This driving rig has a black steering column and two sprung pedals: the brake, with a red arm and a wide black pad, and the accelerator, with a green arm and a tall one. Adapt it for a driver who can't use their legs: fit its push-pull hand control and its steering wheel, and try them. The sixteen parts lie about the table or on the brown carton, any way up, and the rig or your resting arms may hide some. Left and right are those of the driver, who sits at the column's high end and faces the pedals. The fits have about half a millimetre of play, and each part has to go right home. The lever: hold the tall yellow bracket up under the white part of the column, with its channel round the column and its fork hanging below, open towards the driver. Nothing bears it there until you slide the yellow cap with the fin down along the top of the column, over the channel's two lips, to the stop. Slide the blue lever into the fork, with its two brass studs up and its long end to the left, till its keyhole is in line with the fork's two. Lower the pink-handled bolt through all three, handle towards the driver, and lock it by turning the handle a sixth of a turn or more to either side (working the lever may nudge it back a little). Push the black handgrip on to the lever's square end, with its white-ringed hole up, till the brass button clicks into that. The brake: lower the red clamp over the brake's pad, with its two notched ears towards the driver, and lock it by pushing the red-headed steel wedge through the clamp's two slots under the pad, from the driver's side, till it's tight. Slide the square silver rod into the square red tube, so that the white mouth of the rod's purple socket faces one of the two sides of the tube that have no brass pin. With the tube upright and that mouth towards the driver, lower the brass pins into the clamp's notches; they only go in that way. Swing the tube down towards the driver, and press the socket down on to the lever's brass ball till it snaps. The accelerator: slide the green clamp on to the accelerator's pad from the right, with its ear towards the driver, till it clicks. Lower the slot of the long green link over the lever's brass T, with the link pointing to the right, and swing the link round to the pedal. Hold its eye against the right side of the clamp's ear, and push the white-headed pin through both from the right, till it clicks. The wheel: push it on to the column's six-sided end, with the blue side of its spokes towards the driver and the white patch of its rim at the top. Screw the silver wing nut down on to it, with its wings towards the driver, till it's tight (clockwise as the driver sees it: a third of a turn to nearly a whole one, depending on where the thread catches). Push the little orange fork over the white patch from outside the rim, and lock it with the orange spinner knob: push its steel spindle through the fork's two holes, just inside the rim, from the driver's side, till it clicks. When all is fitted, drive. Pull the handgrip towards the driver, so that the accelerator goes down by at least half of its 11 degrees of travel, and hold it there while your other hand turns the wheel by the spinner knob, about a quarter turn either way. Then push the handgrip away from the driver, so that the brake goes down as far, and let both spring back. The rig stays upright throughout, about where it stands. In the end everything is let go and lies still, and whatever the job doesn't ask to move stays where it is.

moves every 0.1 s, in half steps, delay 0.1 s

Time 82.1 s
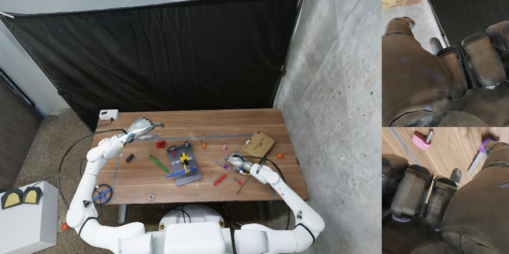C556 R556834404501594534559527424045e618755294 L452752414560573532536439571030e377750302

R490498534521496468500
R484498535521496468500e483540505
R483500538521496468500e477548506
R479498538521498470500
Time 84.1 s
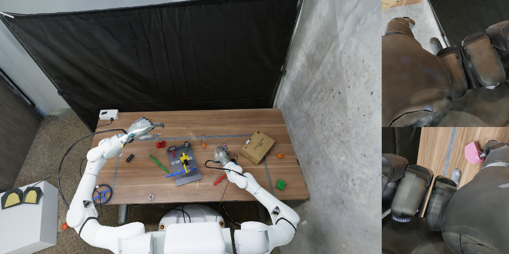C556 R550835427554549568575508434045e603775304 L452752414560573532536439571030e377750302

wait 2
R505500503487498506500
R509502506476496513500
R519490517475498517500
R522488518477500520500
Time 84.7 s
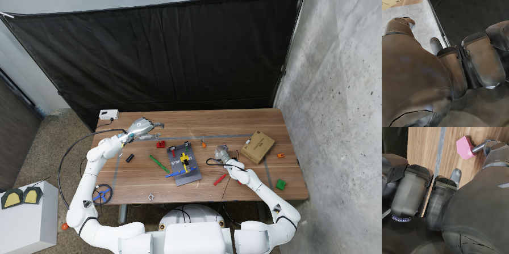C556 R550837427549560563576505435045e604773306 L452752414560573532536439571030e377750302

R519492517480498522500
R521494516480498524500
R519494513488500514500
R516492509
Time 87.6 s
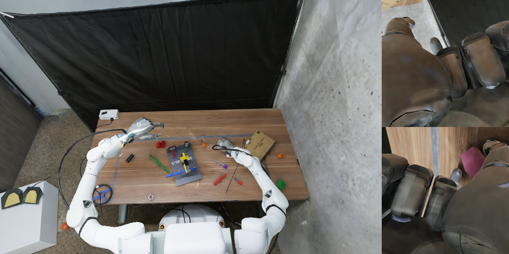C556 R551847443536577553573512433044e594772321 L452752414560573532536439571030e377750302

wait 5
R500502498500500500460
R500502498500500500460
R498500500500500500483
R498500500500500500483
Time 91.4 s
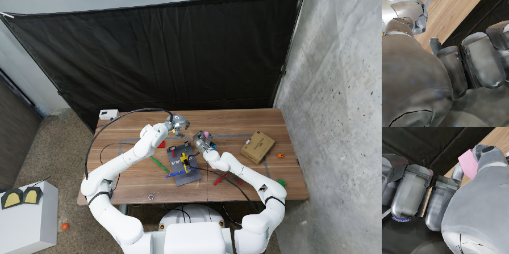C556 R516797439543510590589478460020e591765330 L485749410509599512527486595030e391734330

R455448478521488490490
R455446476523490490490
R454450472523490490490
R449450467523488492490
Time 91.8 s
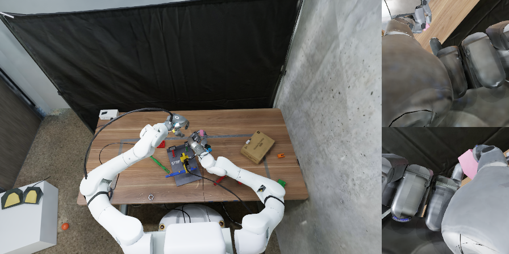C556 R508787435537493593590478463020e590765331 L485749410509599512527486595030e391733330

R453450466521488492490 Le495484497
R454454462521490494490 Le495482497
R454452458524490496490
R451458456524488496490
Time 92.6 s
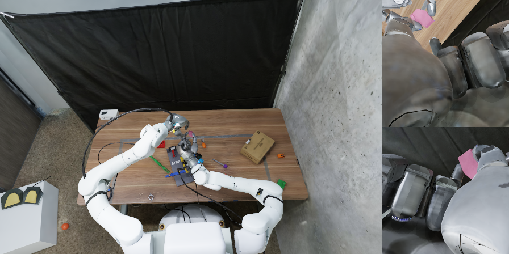C556 R491767419523460589593483468020e589767331 L485749410509599512527486595030e390731329

R480488469510494500490
R482484471510494500490
R482486471510494500490
R487488476508496501490 Le498488498
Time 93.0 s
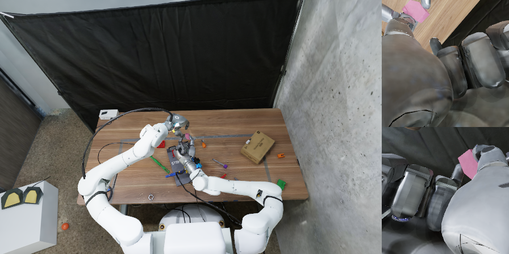C556 R487764413519453586595486471020e589768331 L485749410509599512527486595030e390730329

R490492481506496501490 Le498488498
R493492485504498501490
R494494489504498501490
R494492489504498501490e501488508
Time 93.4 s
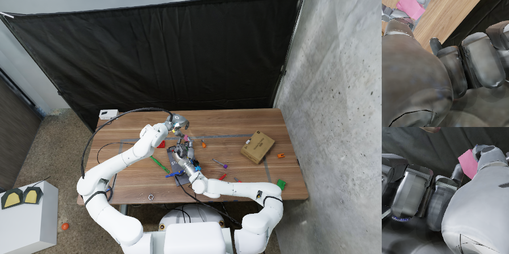C556 R486762409518449584595488472020e589768330 L485749410509599512527486595030e389729329

R492494487504498501490e502486510
R492490487506496499490
R495494493
hold
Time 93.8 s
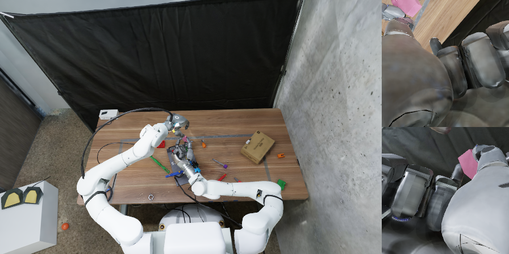C556 R484761407517446583596489473020e588767331 L485749410509599512527486595030e389729329

hold
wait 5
L498518498500498500500
L497534496500496500500
L497542492
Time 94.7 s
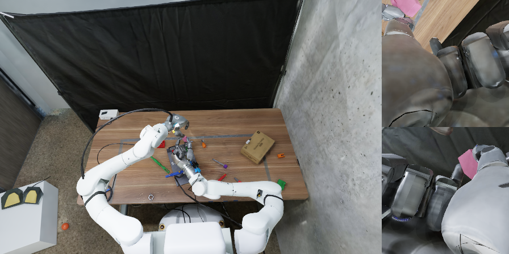C556 R484761407517446582596489473020e589766331 L485750410509599513526485595030e389730329

L499536492
L499528494500498500500
L499524496
L499522496
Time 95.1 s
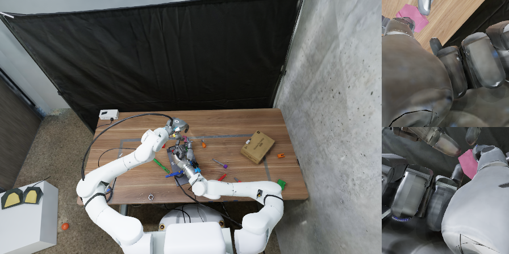C556 R484761407517446582596489473020e589766331 L484756409509599513524485596030e388732327

L498514498
L498512498
L500514498
L499518496
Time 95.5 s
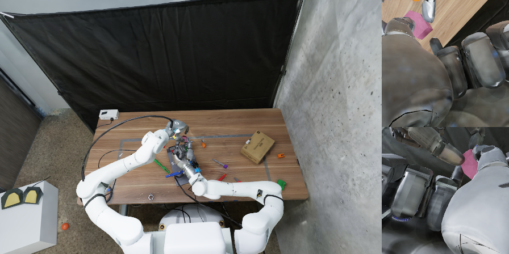C556 R484761407517446582596489473020e589766331 L484758409509599513524485596030e388734326

L500514498
L500506500
hold
hold
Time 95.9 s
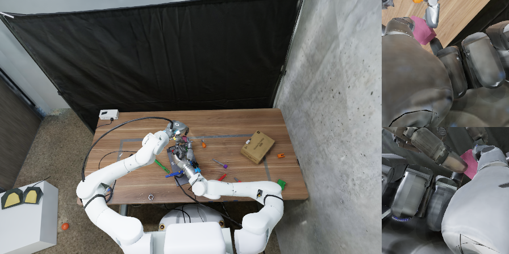C556 R484761407517446582596489473020e589766331 L484760408509599513524486596030e387734326

hold
L498502500500500500469
L500502500500500500469
L500502498500500500493
L500500500500500500494
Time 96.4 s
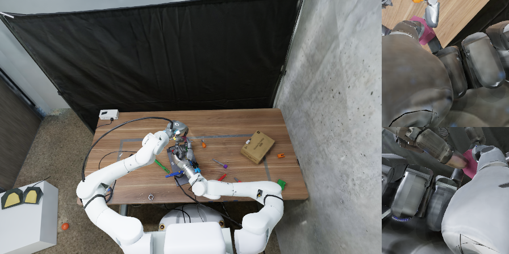C556 R484761407516446582596489474020e589766331 L484760408509599513524485596009e387734326

L500500500500500500494
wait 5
R500500500500502500523
R500498500500500500523
R500498500500500500517
R497498496
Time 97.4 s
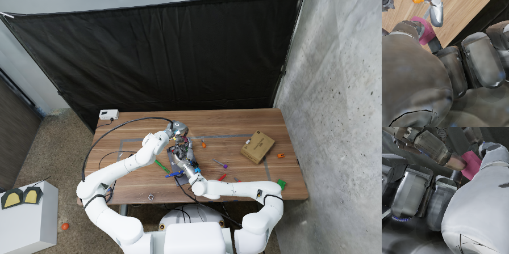C556 R484761407517446582596489473035e589766332 L484761408509599513524485596009e387735326

R494504489
R492510479
R491518471
R491520471e496502503
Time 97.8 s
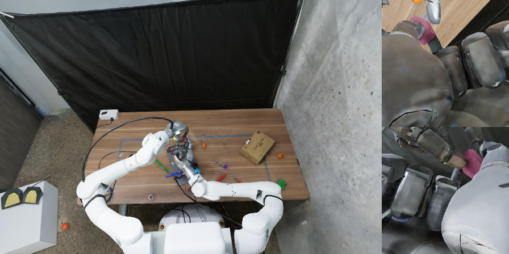C556 R484761405517445582596489473036e588767331 L484761408509599513524485596009e387735326

R492516477e497496505
R492510481
R492508481
R493508483
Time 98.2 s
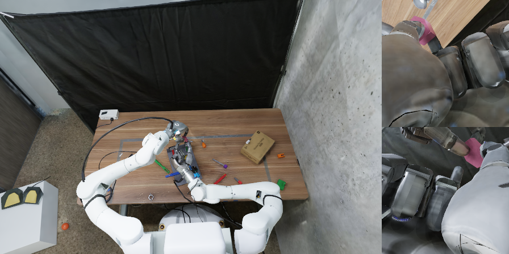C556 R483764401517446582596489473036e588767331 L484760408509599513524485596009e387735326

R495510483
R495510483
R495510483e496494509
R496508487e496490511
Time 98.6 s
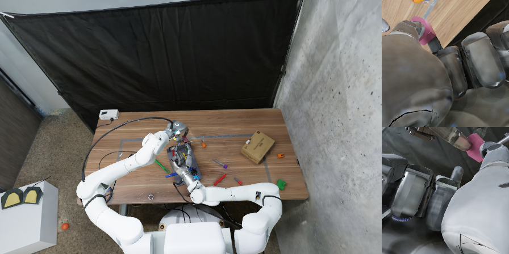C556 R483766399517446582596489473036e587768331 L484760408509599513524485596009e387735326

R495502493
R495500497
hold
hold
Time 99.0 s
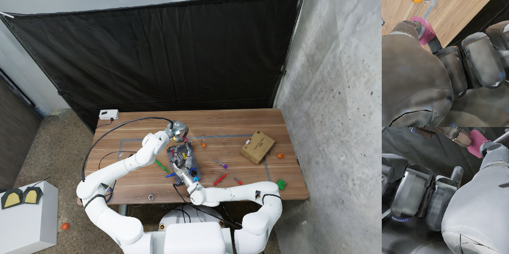C556 R482767398517446582596489473036e586768332 L484760408509599513524485596009e387735326

hold
R488498502484504501500
R478494504468510502500
R476478504467512506500
R483476507467512508500
R500490512465514508500
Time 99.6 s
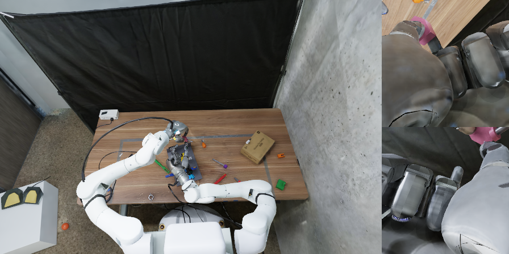C556 R478768398522465591594482471036e577771335 L484760408509599513524485596009e387735326

R513494514465514508500e443536488
R542508519463512511500e476530482
R562520519462512515500
R577522522468512514500
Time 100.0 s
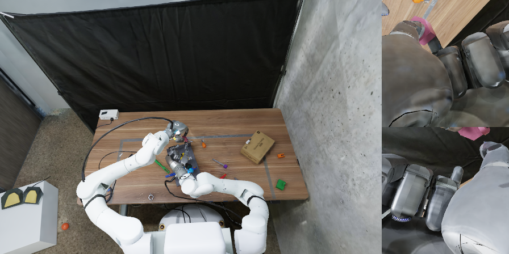C556 R481770399529492595593479470036e569776334 L484760408509599513524485596009e387735326

R577524522474510513500
R569522520477508510500e563480490
R566524514480506512500e573474487
R570522518484504511500
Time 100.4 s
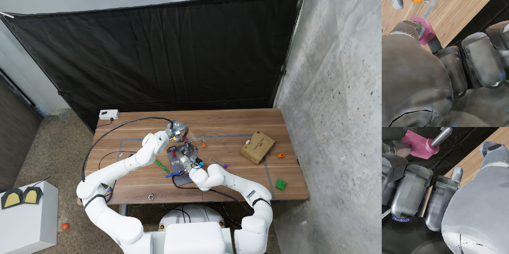C556 R494775402534514593593481469036e578775330 L484760408509599513524485596009e387735326

R574526517484504511500
R550518509489504508500
R550518507493502507500
R558526506491498508500
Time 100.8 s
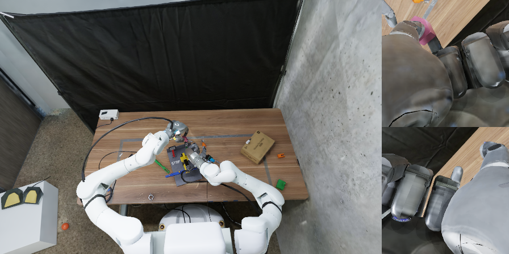C556 R505779405534525591594485469036e591772325 L484760408509599513524485596009e387735326

R579532512489502508500
R556520508493504505500
R554522508495502505500
R560528507493500507500
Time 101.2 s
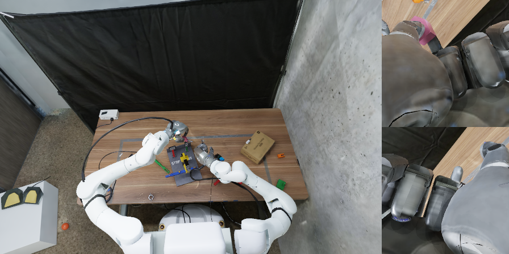C556 R516784406532532589595489470036e602768316 L484760408509599513524485596009e387735326

R579534510493502505500
R556524506494502503500
R556526506494500503500
R562528507495498507500
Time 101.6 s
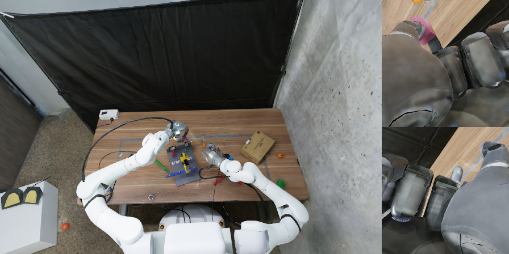C556 R527788407529537588596492472036e610764307 L484760408509599513524485596009e387735326

R581534510495502505500
R558528504
R555528502496500503500 L519502494507504507494
R560530503495498507500 L539506491513508514494
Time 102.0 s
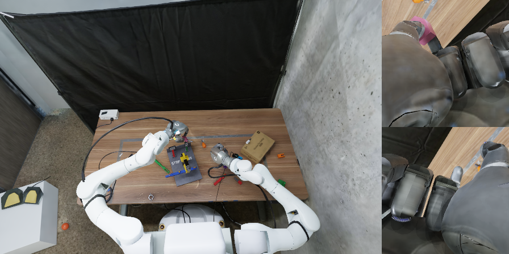C556 R538793409527540587596495472036e616758298 L484760409508599514524484596009e388735326

R579536508493500505500 L555512480513514516494
R558528504e504508467 L540512483508510511494
R529514501e495526483 L547512481513512516494
R504504497 L563514480520516523494
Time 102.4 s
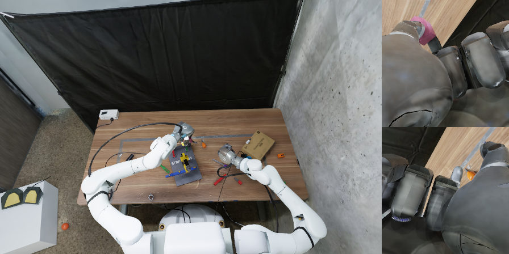C556 R548798410525543586596497473036e619755291 L492761407500597524532478592009e392734331

L555514478513514516494
L547520477513512516494
Re495516495 L545520481520514521494
Re493520495 L559530469523520526494
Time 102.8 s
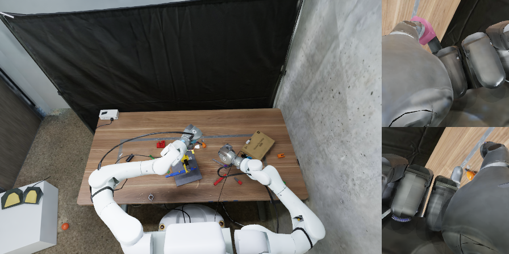C556 R549798410525544586596497473036e618757291 L501762405490592537542470586009e398734336

L553534468523520528494
L541540466523520528494
L531544468523520528494
L517548468521520527494e512496508
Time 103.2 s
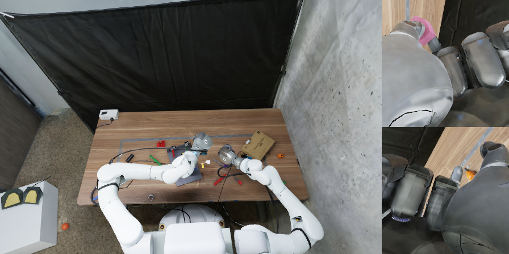C556 R549798410525544586596498473036e617759291 L510767401480581556558464573009e404734340

L510552468521520527494e507496505
L504550469523518528494
L504554467523518528494
L506554466523518528494
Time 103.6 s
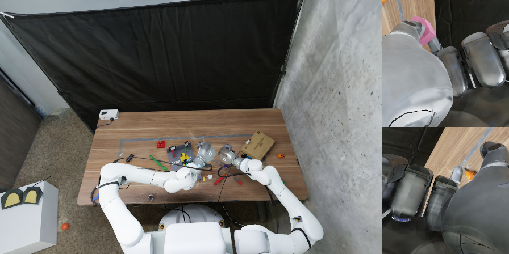C556 R549798410525544586596497473036e617760291 L512774396475565572573464558009e406734341

Re495510497 L504556467522518529494
Re495510497 L496560466522518529494
L488562468522516529494
L474570468522516529494
